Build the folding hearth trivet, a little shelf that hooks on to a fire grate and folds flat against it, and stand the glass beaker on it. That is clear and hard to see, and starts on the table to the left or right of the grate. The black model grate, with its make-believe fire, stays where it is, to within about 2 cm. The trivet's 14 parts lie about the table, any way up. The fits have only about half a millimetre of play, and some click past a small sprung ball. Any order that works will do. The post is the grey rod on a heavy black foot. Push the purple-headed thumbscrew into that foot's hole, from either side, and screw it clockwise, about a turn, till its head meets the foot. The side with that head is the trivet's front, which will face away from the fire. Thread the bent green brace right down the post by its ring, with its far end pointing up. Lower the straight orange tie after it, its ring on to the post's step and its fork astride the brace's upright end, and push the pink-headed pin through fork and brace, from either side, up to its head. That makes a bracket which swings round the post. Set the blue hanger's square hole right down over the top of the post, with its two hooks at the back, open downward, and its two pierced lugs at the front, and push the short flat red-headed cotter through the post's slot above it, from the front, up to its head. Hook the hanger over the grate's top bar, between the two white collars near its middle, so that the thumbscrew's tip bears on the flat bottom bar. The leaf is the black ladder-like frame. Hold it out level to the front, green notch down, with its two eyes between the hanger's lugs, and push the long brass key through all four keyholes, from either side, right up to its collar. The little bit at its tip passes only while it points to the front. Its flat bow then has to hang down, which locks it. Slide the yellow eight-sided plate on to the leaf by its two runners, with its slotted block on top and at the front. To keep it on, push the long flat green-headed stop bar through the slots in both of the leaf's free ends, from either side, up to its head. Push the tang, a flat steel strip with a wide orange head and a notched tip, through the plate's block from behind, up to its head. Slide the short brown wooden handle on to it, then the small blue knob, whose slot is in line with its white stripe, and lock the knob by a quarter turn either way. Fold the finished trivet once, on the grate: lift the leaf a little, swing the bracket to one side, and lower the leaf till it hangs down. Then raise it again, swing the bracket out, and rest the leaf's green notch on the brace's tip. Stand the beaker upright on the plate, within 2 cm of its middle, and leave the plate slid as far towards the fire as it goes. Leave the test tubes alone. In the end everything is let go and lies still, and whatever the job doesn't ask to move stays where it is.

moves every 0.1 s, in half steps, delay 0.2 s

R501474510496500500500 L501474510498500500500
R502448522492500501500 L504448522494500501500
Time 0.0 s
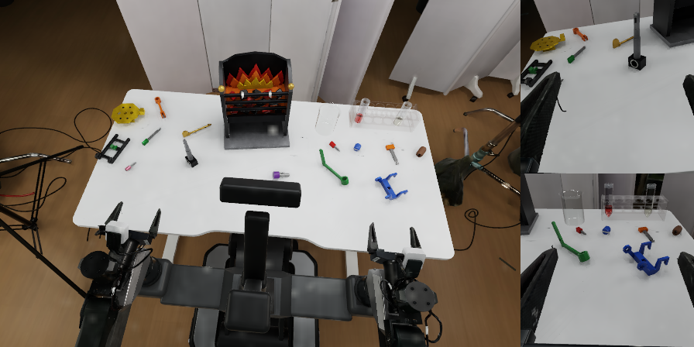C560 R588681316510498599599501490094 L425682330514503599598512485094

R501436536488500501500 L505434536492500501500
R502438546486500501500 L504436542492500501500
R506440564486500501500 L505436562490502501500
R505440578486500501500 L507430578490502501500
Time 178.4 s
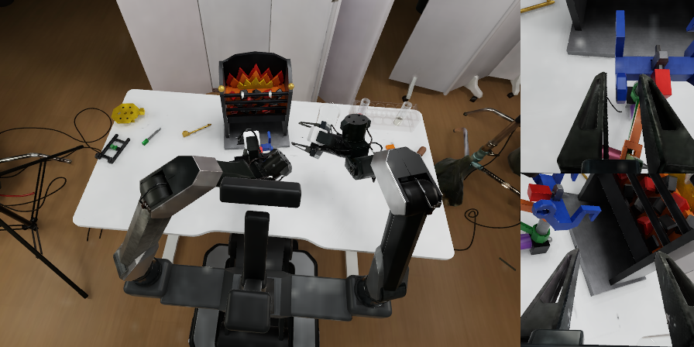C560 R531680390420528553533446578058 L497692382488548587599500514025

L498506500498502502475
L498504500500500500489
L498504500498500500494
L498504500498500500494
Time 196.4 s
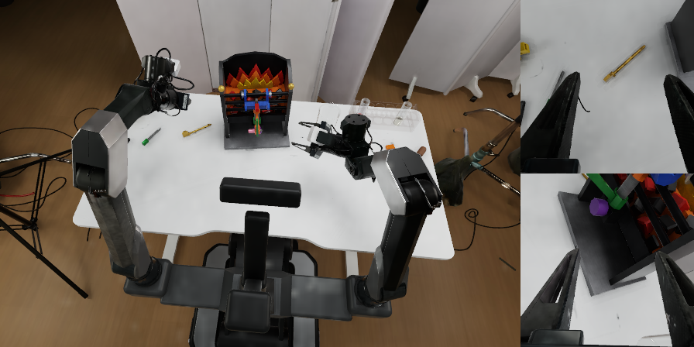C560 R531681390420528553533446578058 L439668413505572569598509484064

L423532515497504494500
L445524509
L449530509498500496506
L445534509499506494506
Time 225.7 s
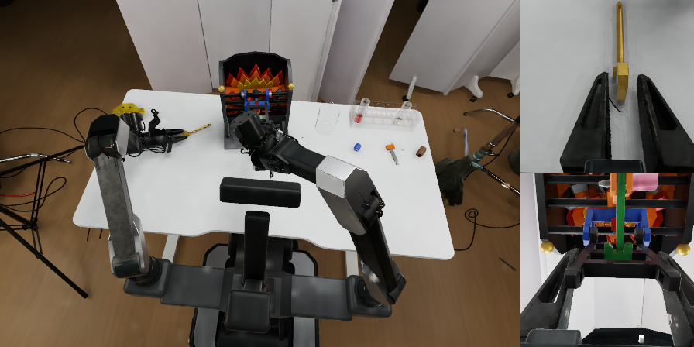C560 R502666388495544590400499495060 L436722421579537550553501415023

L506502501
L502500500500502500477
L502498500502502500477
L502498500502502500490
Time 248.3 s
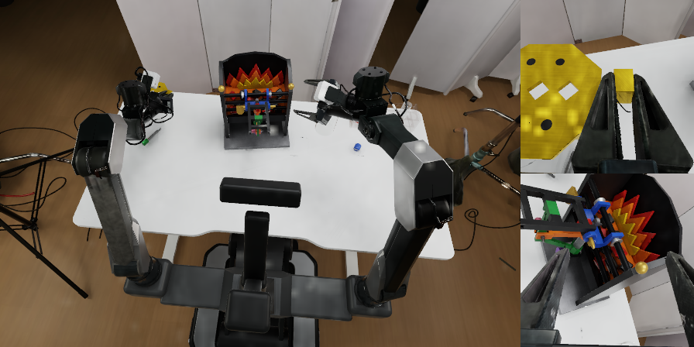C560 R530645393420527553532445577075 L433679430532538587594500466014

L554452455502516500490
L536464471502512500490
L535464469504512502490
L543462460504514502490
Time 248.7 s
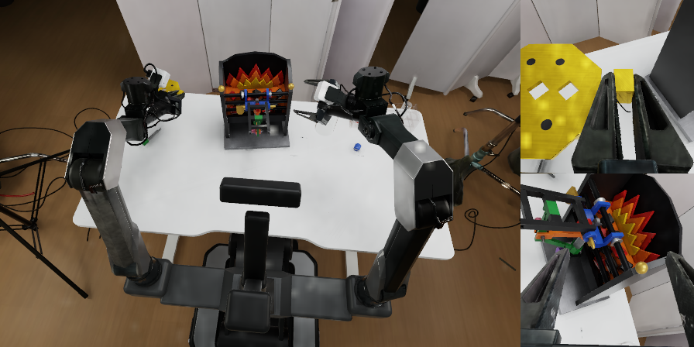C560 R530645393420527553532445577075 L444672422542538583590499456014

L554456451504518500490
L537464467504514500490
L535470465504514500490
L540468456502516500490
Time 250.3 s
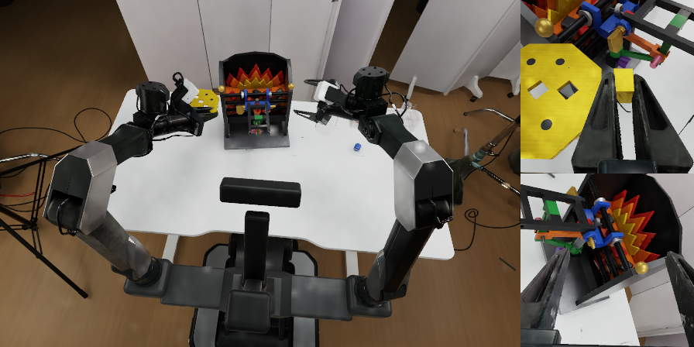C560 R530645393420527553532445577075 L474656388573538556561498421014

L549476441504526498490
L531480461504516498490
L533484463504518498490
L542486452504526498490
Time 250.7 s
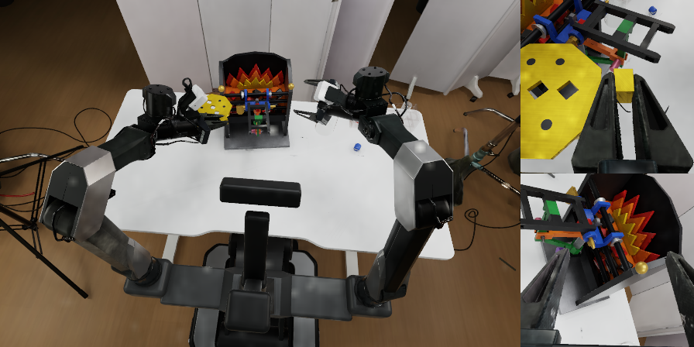C560 R530645393420527553532445577075 L482654378582537544549497413014

L548486448504528498490
L550488449502528498490
L554494449502530498490
L547496460502526498490
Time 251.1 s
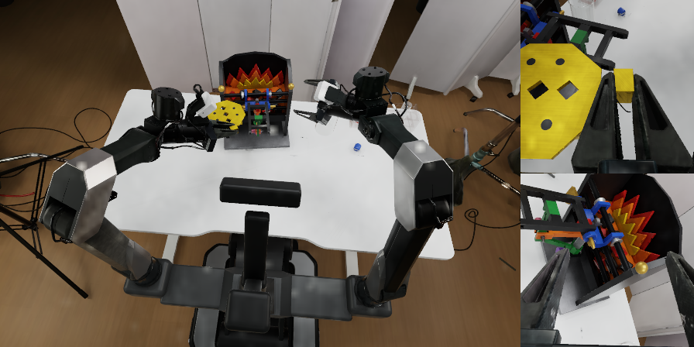C560 R530645393420527553532445577075 L490654370588537530534497406014

L543500466502522498490
L542502470502522496490
L540500472502520496490
L532498481502516498490
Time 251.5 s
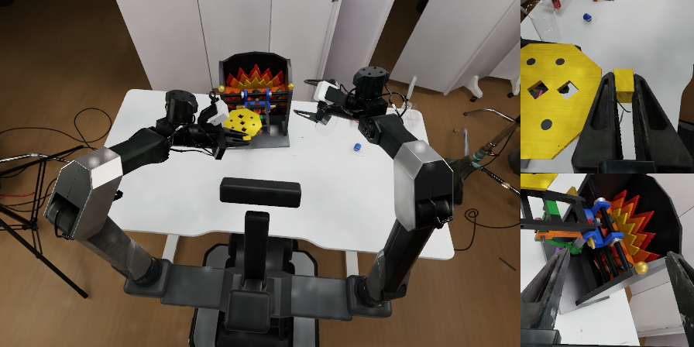C560 R530645393420527553532445577075 L498654362592536514517496402014

L519494488504510498490
L511502493502506498490
L510506495502506498490
L511510493
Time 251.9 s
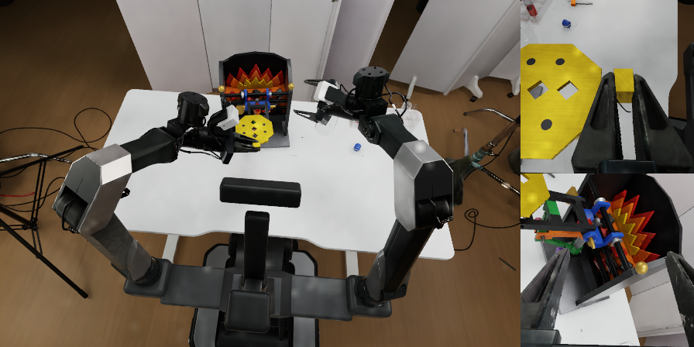C560 R530645393420527553532445577075 L503655359593535508510496401014

L510510495502504498490
L508510495
L508508495502504500490
L508508495
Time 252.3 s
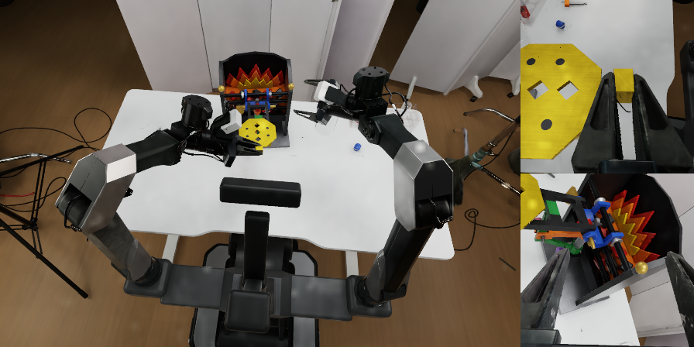C560 R530645393420527553532445577075 L504658358594535504506495400014

L506504497
hold
L502494500
L502494500
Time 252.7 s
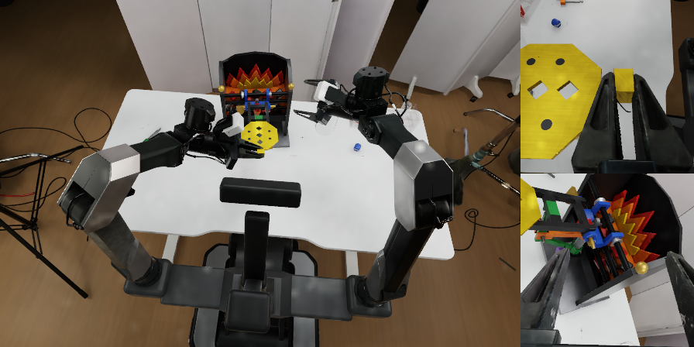C560 R530645393420527553532445577075 L505660357594535503505495400014

L500496500
L500496500
hold
hold
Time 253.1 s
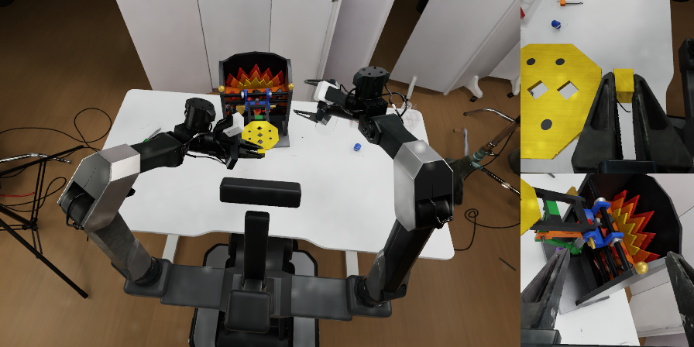C560 R530645393420527553532445577075 L505660357594535503505496400014

L499502506500498498490
L497506514500496496490
L497508512
L497506510
L499502508
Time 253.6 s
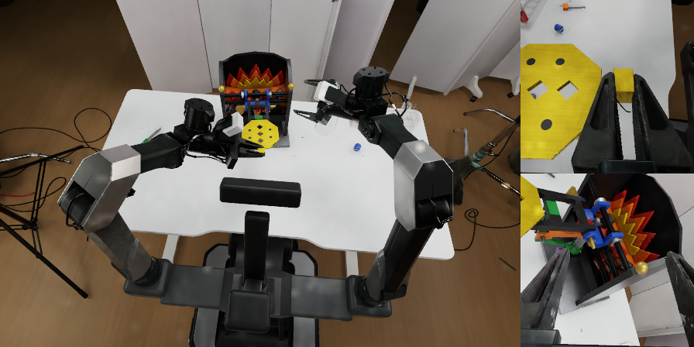C560 R530645393420527553532445577075 L505659358594533505506497400014

L499500512
L499502516
L498504518
L498504518
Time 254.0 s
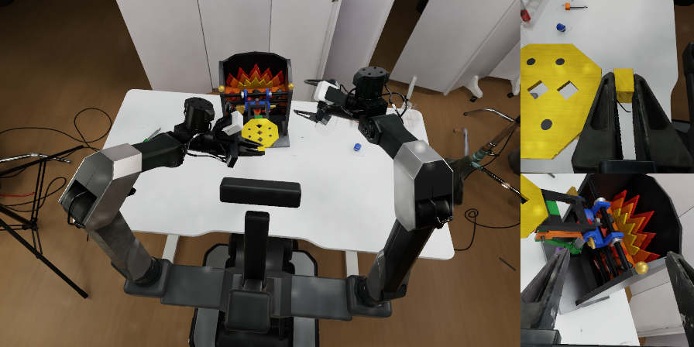C560 R530645393420527553532445577075 L505659360594533505506496400014

L497502514
L499500510
L499500506
L498500504
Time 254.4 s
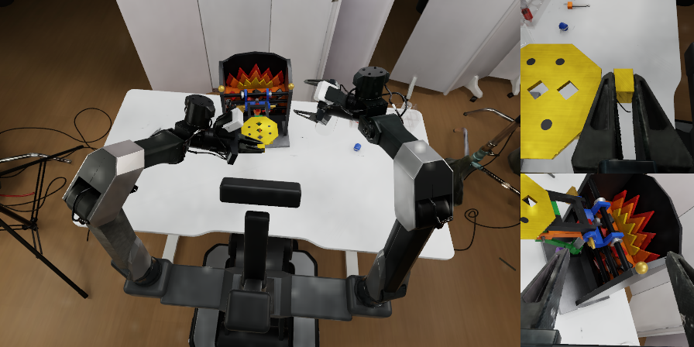C560 R530645393420527553532445577075 L505660362594533505506496400014

L498502504
L498502504
hold
hold
hold
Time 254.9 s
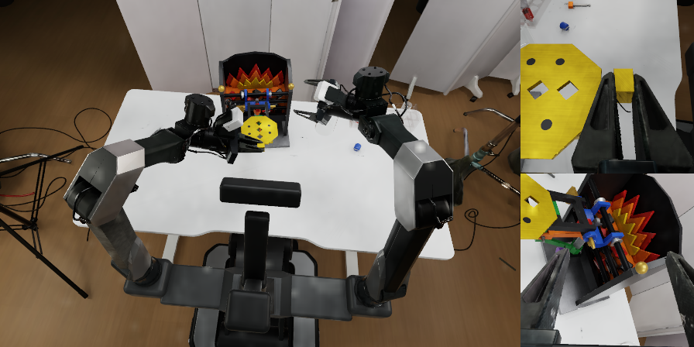C560 R530645393420527553532445577075 L505660362594533505507496400014

hold
L499500514
L499500530
L497502538500500500490
L497504536
L497502530
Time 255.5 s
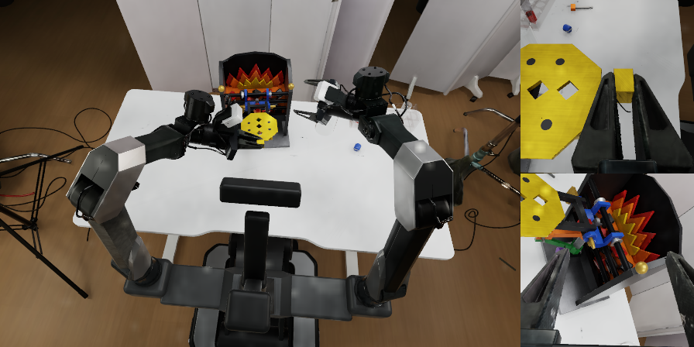C560 R530645393420527553532445577075 L505659366594533504505496400014

L498502522
L499500516
L499502516
L499502516
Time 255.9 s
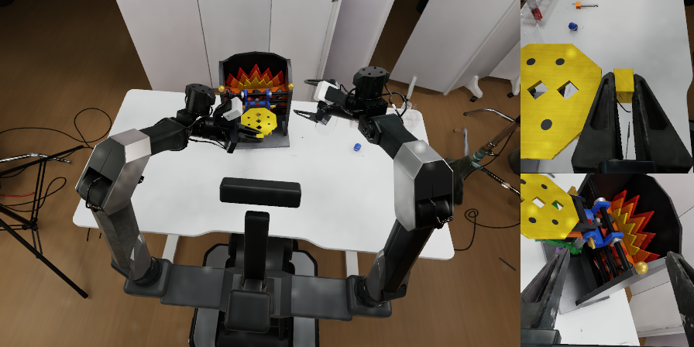C560 R530645393420527553532445577075 L505660371594533504506496400014

L499500512
L499500512
L499500512
L501500510
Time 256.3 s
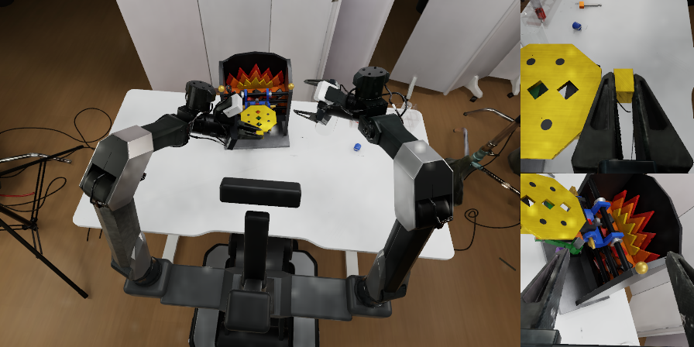C560 R530645393420527553532445577075 L505660373594533504506496400014

L500500504
hold
hold
hold
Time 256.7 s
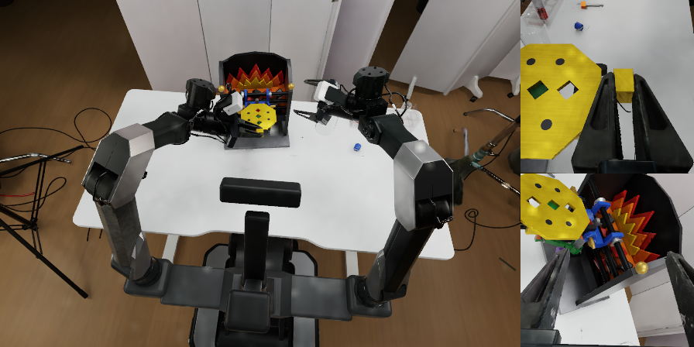C560 R530645393420527553532445577075 L505661375594533504506496400014

L500500500500500500517
L500500500500500500517
L474490498500500500513
L447480497
L432496506500492500500
L431520514500486500500
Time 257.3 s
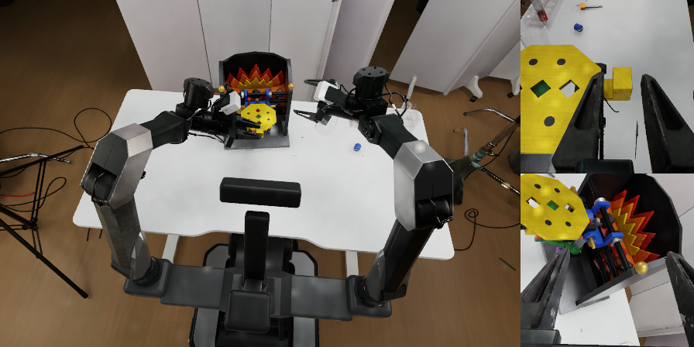C560 R530645393420527553532446577075 L500659374594533504505497400029

L441536513496486502500
L443540515496486502500
L441542517498484502500
L435544518496482502500
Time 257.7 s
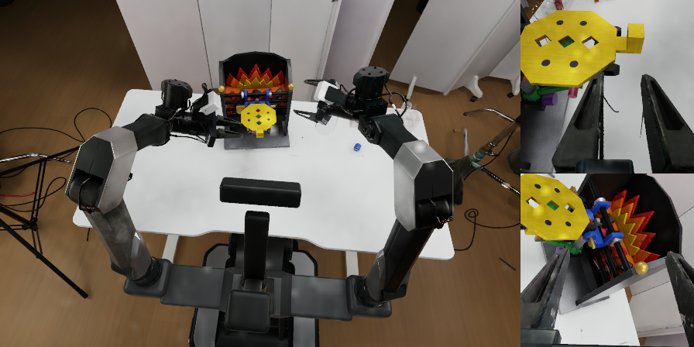C560 R530645393420527553532446577075 L487663378594532513515498401029

L457532512496488502500
L455532512496488502500
L447538515498486500500
L434548520496482500500
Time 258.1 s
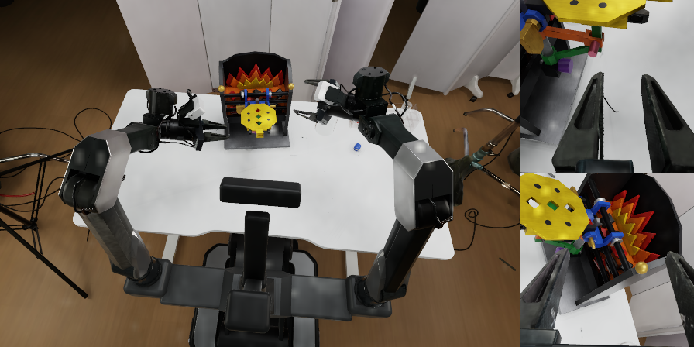C560 R530645393420527553532446577075 L479668380592533520522498402029

L455534512496488502500
L457534512496488502500
L449540515498484502500
L437550518494482501500
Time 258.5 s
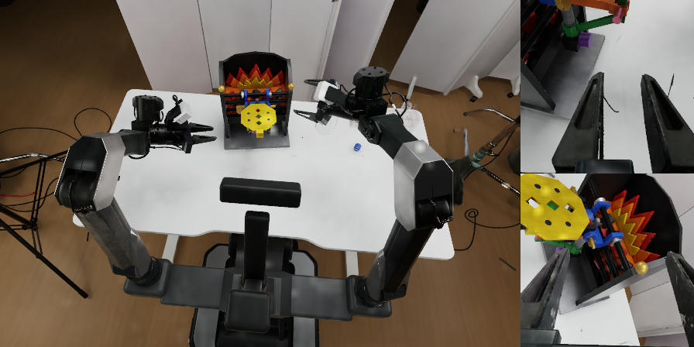C560 R530645393420527553532446577075 L468674384589533530532499405029

L455540512494488501500
L453540514496488500496
L445542517498484502500
L435550518494480503500
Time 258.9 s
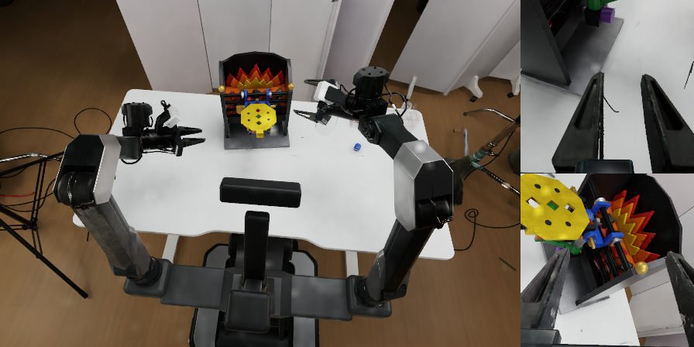C560 R530645393420527553532446577075 L458681387586534538541499409027

L457536510494488501500
L455536512496488500500
L445540517498484500500
L435548518496482500500
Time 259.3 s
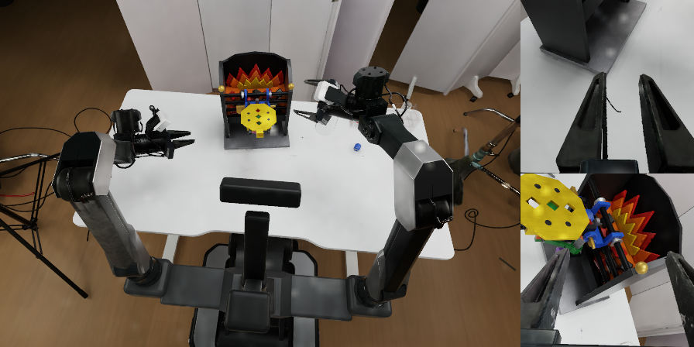C560 R530645393420527553532445577075 L448687390582535546549500413026

L457536510494488501500
L457536510494488501500
L447540515498486500500
L435548518496482500500
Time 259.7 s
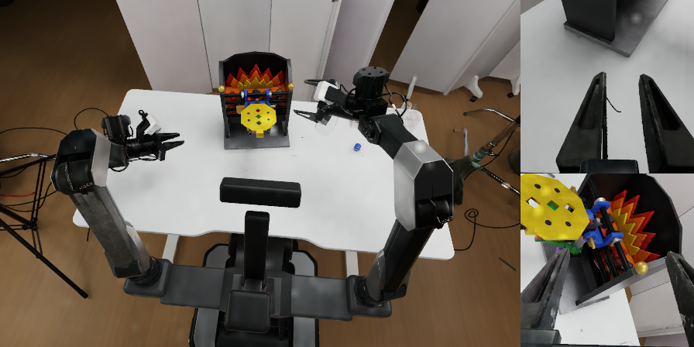C560 R530645393420527553532445577075 L440692393578535552556499417026

L455538510494486501500
L457536510496486500500
L447542513498486500500
L435550516496482500500
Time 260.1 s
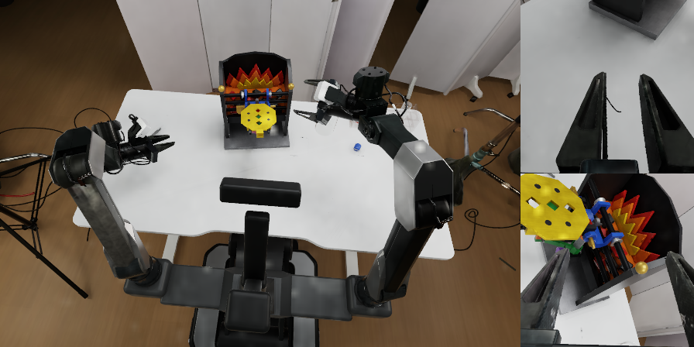C560 R530645393420527553532445577075 L430698396572535559563500423026

L455540510494486501500
L455536512496486500500
L447538517496484500500
L434546520496482500500
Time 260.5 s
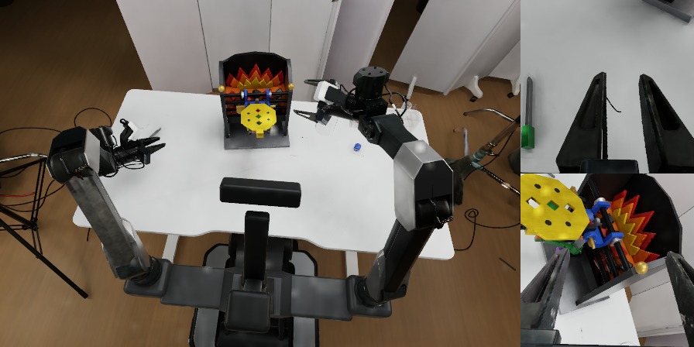C560 R530645393420527553532446577075 L419705400565536567571501430026

L455536512496488498500
L455534512496486498500
L451536514498484500500
L445538515498484500500
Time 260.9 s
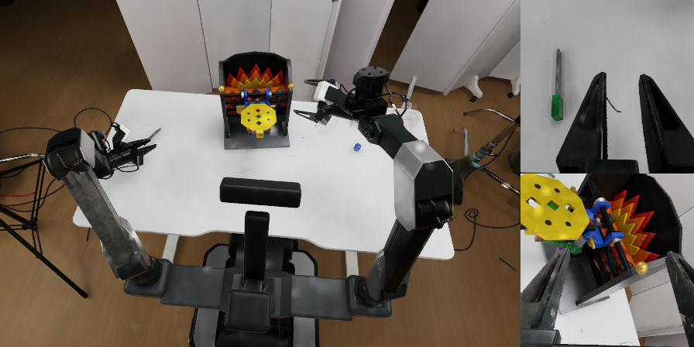C560 R530645393420527553532446577075 L410711402560537571577500436026

L455538510496488498500
L474524506496492500500
L478518506496494500500
L480518506498494498500
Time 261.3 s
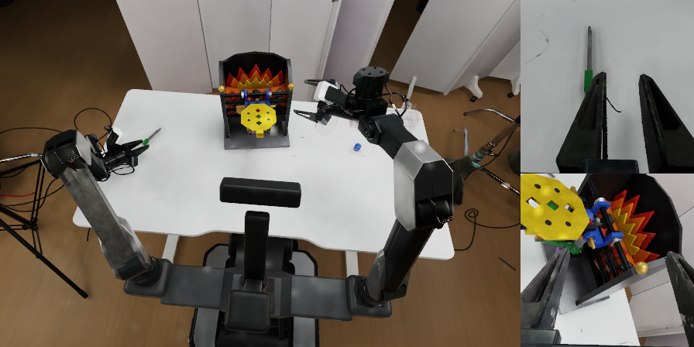C560 R530645393420527553532446577075 L401716405553537576582501442026

L478520504498492498500
L484520501496494498500
L486516501
L486514503498496500500
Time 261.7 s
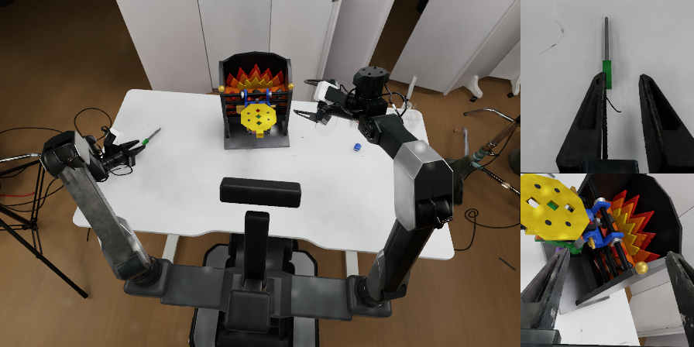C560 R530645393420527553532446577075 L398718406551537578583501445026

L486516503498494500500
L486516503498494498500
L490514501
L496510498
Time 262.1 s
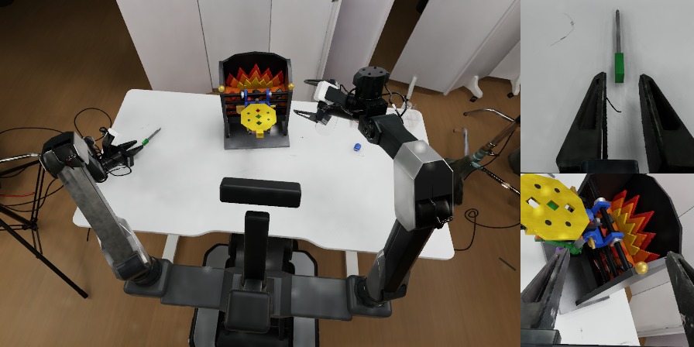C560 R530645393420527553532446577075 L395720407549537579585501447026

L500506498
L500506498
L500506498
L502506498
L502504498
hold
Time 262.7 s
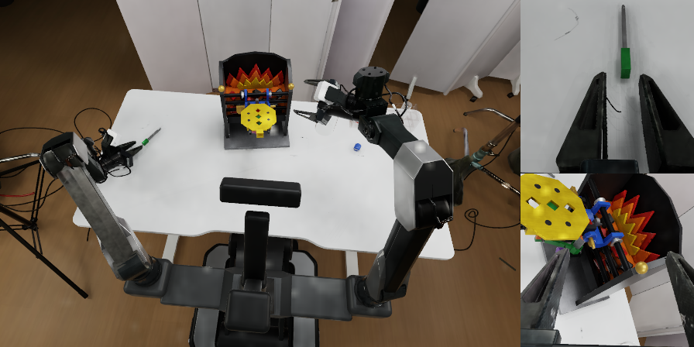C560 R530645393420527553532446577075 L395720407549537579585501447026

hold
L509508509498500498500
L517514515498502496500
L522514516498504496500
L517510515
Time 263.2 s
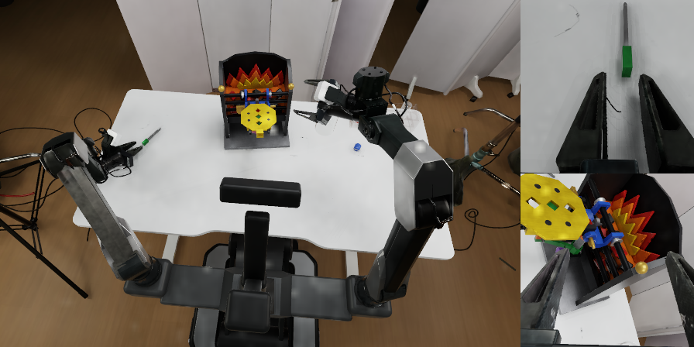C560 R530645393420527553532446577075 L396722408549537579585498448026

L513504515
L511504515
L511504515
L511504513
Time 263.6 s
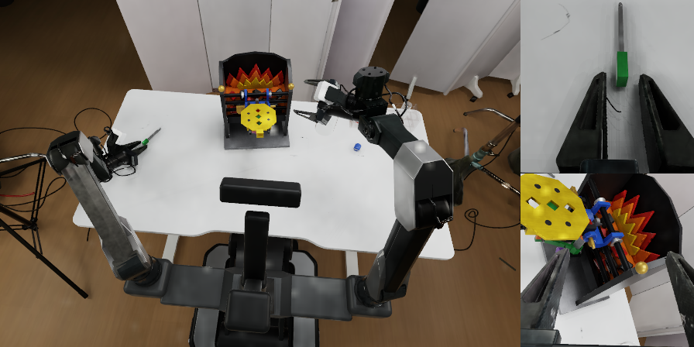C560 R530645393420527553532446577075 L398724411550538578585497447026

L511504513500502498500
L507502509
L505500506
L504498502502500500475
